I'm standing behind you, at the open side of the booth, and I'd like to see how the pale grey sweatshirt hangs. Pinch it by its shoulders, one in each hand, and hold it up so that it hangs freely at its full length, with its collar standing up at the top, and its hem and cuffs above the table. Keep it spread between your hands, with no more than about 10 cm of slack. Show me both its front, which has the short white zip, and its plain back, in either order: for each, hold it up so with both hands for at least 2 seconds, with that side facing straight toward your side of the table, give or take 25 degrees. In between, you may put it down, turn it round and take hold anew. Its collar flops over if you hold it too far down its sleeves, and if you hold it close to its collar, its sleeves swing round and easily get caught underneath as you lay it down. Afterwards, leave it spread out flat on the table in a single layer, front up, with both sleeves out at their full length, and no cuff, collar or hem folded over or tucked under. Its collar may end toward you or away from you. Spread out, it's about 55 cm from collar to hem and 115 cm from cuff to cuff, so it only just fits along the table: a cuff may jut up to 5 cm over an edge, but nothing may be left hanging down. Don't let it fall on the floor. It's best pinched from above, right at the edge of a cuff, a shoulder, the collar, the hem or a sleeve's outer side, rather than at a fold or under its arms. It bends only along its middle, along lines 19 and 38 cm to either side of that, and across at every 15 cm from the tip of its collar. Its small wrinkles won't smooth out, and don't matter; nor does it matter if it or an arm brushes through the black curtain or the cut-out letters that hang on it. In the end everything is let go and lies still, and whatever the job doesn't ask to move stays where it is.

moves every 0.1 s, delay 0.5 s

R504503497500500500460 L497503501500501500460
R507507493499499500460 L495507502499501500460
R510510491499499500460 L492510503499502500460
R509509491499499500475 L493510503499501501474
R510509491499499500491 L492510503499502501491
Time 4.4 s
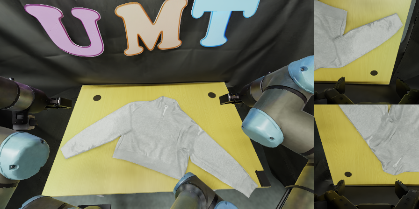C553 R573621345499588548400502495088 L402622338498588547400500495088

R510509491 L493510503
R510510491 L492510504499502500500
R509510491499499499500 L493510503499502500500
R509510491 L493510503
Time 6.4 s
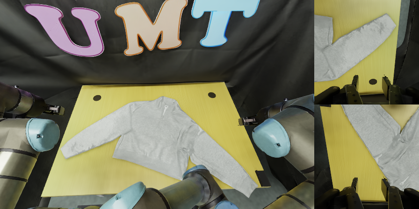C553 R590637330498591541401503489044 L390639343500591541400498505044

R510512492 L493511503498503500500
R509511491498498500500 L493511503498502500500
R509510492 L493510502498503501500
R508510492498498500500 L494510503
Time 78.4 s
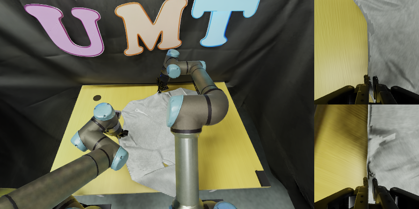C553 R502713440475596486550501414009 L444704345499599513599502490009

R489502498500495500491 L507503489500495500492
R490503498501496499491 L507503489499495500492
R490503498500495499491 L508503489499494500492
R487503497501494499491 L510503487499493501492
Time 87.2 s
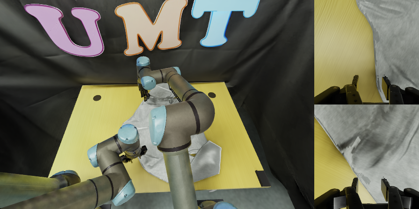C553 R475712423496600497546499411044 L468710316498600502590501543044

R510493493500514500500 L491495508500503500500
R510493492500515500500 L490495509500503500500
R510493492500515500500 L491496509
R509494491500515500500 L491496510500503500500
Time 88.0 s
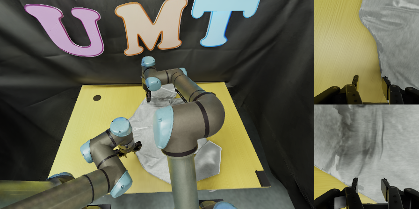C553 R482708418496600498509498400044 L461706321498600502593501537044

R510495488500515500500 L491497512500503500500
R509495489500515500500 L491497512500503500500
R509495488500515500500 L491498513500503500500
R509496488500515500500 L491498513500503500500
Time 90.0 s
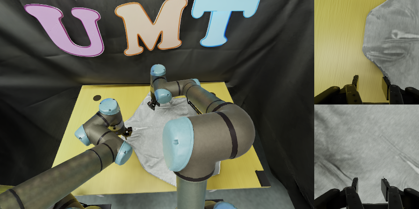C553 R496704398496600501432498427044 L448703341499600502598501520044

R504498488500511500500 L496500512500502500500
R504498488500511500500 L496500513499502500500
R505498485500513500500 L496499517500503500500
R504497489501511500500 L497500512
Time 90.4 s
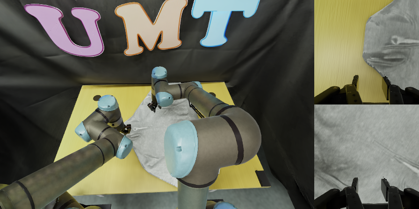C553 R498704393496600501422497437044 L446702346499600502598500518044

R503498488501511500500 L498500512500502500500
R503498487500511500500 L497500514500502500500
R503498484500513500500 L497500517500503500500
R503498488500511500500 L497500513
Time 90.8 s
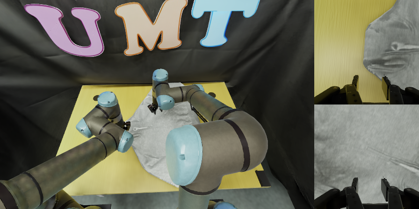C553 R499704389496600501415497447044 L445702350499600502599501515044

R502499487500511500500 L498500514500503500500
R502499487500511500500 L498500514
R502498484500513500500 L497501516499503500500
R502498488501510500500 L498500513
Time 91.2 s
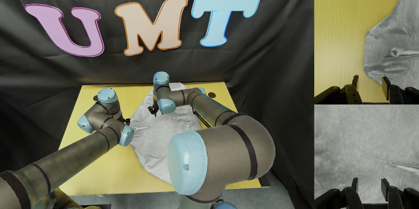C553 R500703384497600502408498461044 L444702355499600502599501512044

R501498487500511500500 L498500513500503500500
R501499486500511500500 L499500514500503500500
R501499484500514501500 L499501517500503500500
R502499487500510501500 L499501514
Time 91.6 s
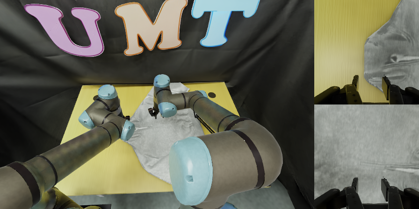C553 R501703378497600502403498475044 L443702360499600502600501509044

R501498487500511500500 L499501513500502500500
R501499486500511500500 L499501514500503500500
R500499483500514500500 L499501517500504500500
R500499487501510500500 L499501513
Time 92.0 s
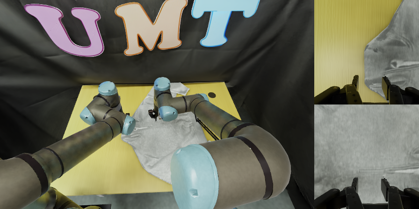C553 R502703374497600502401498487044 L443702364499600501600500506044

R500499488500511500500 L500501513500502500500
R500500487500511500500 L500501514500502500500
R500499484500514500500 L501501517499503500500
R499499486500510500500 L500501513
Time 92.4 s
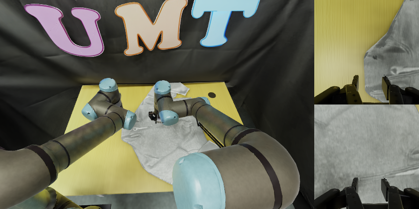C553 R502703369498600502400498501044 L442702370500600501600500503044

R499499487500511500500 L501501513500503500500
R499500487500511500500 L501501513
R498500484500514500500 L501501517500503500500
R499499488501510500500 L500501513
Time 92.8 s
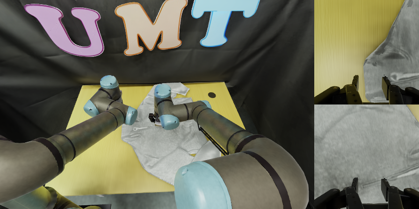C553 R503704363498600503402497517044 L442702376500600502600500500044

R498499487500511501500 L501502513499503500500
R498499486500511501500 L502502513500503500500
R497500484500514500500 L503502517500504500500
R498500488500510500500 L501501512
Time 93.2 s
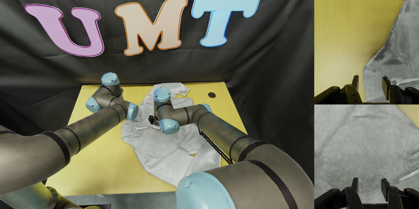C553 R502704358499600503405498531044 L443703381500600501600500497044

R498500488500511500500 L502501513500502500500
R498499487500511501500 L502502513500502500500
R497500484500514500500 L503502517500503500500
R497499489500510500500 L502502512
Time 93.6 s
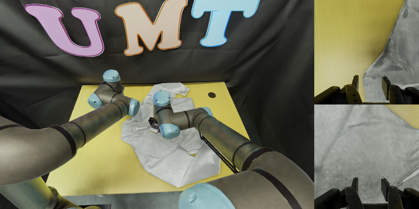C553 R502704353498600503411497545044 L443703386500600501600500493044

R497500489500511500500 L502501511500502500500
R497500487500512500500 L503502512499503500500
R496501483500514500500 L504502516499503500500
R496500489501510500500 L503502511
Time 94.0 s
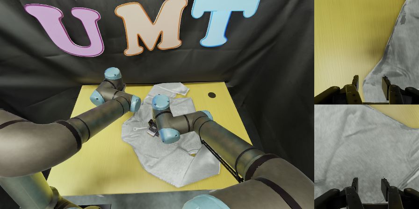C553 R501704348499600503418497557044 L444703391500600501600500490044

R496500489501510500500 L503502511500502500500
R496500489500512500500 L504502512500503500500
R495500485500515500500 L505502516500504500500
R497500490500510500500 L503502510
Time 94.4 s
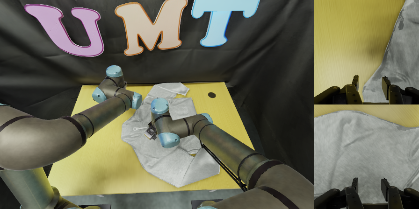C553 R500704343499600503427498568044 L445704395500600501599500487044

R496500489500510500500 L503502510
R495501489500511501500 L505502511500502500500
R493501485500515501500 L506502515500503500500
R493501486500515501500 L507503514500504500500
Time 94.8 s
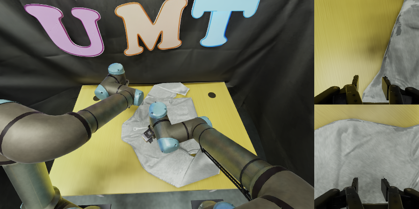C553 R499705339500600503438497578044 L446704400500600501599500484044

R492501486500516500500 L507503514500504500500
R493501486500515500500 L507503513500503500500
R492501486500516500500 L508503513499503500500
R492501487500516500500 L509504513499503500500
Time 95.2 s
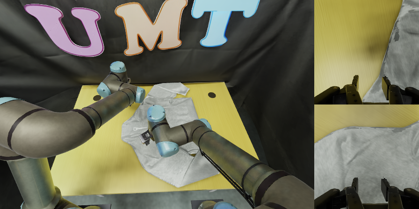C553 R497705335500600503449497586044 L448704404500600501598500482044

R492502488500515500500 L509504512499504500500
R492502488500515500500 L508503512500503500500
R492502488500516501500 L509503512500503500500
R492501490500515501500 L508503511500503500500
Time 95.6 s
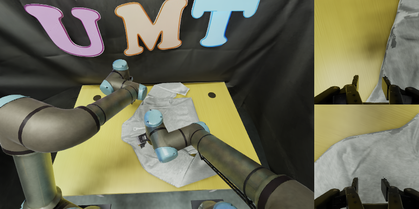C553 R495706329500600503467497594044 L450705409500600501597500478044

R491501490500515501500 L509504510500504501500
R490502490500517500500 L510504510500504500500
R491502491500515500500 L509504509
R491503491500516500500 L509504509499503500500
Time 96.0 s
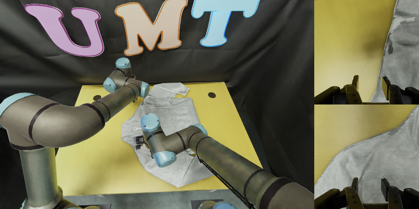C553 R492707325501600503486498599044 L453706414500600501597500474044

R491503491500516500500 L510504509499503501500
R492503492500515500500 L509504507500503500500
R492503494500514500500 L508505506500503500500
R491503495500515501500 L508505506
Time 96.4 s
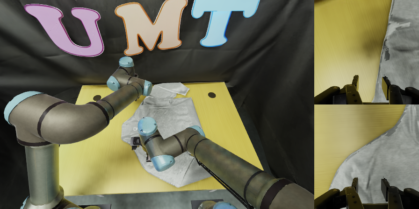C553 R489707321501600502506498600044 L457707417500600501595500470044

R491503494500514501500 L508504507500503500500
R492503496500514501500 L508504505
R493504496500514500500 L508504504500503500500
R492504496499515500500 L509504504
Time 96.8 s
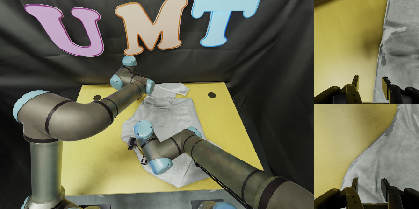C553 R486708318501600502524498597044 L460708420500600500594500467044

R494501498500509500500 L505504502
R495501498500509500500 L504504502500502500500
R495502498500510500500 L504504502
R494504498500512501500 L506504503500503500500
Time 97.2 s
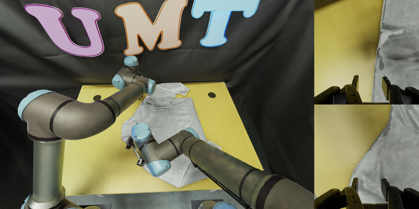C553 R484709316501600502538498592044 L462709422500600501593500464044

R494503499500510501500 L506503503
R495503499500510501500 L505504502499502500500
R496503498500510500500 L504504501
R496502500500509500500 L504504501499502500500
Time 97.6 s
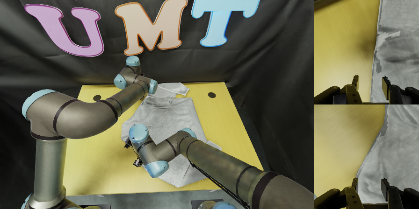C553 R481710315501600502551498586044 L464710423500600500593500463044

R496502500500508500500 L503504501
R497502500500507500500 L503504501
R497501499500506500500 L502503500500501500500
R498501500500506500500 L503503500
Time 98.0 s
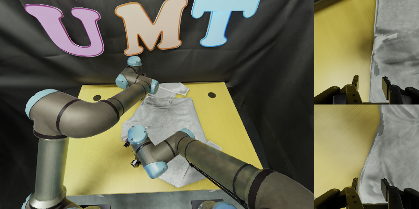C553 R479712314501600501564499577044 L466711424500600500592500460044

R498502500500506500500 L502503500
R499502501500507501500 L502504500500501500500
R498502500500507501500 L501504500
R499502500500507500500 L501504500500502501500
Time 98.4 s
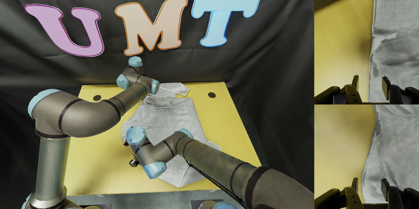C553 R478713314501600501570499571044 L467712424500600500591500459044

R498502500500507500500 L501504500
R498502501500506500500 L501504500
R498502501500507501500 L501504500
R499503500500507500500 L501504500500501500500
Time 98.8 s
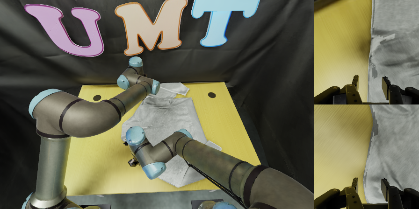C553 R478713314501600501575499566044 L468713425500600500591500458044

R499503500500507500500 L501504500
R500502500500505500500 L500504500
L500503500
L500502500
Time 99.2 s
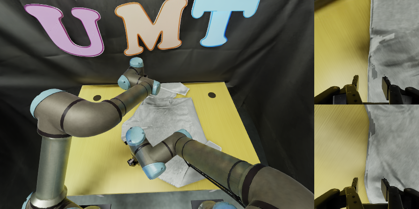C553 R477714314501600501581499559044 L468714425500600500590500457044

hold
hold
hold
hold
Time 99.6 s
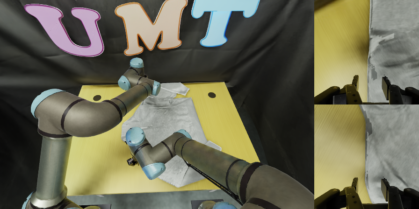C553 R477715314501600501585499552044 L469714425500600500590500456044

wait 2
R499504500 L500505500
R498508500 L500509501500501500500
R497511500 L500511501
R497511499 L500510501
R498510499499500500500 L500509500
R499508499 L499508500
R499507499 L499507500
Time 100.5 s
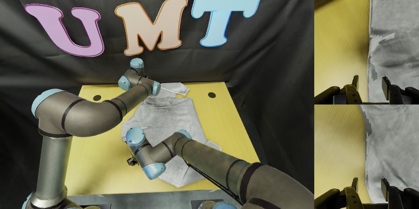C553 R477715314500600501586499552044 L469716425500600500590500456044

R499507500 L499507500
R500507499 L499507500499501500500
R500506499 L499506500
R500506499 L500505500
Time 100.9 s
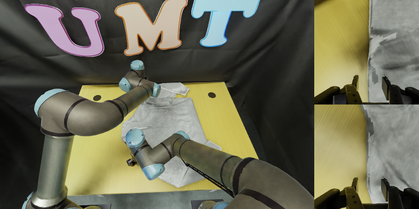C553 R476719314500600501586499552044 L469719425500600500589500455044

R499506500 L500504500
R500505499 L500504501
R500504499499501500500 L499504500
R500504499 L500504500
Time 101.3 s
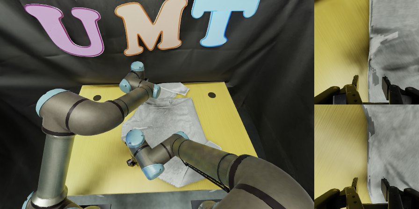C553 R476721314500600501586500552044 L469721425500600500589500454044

R499504499 L500503500
R499504500 L500504500
R499504500 L499503500
R500504500 L499504500
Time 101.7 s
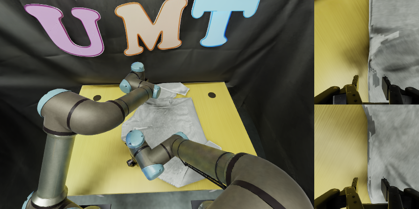C553 R475722314500600501586500552044 L469723425500600499589500454044

R500503499 L499503500
R500503499 L499503500
R500503499 L499503500
R500504499 L500503500
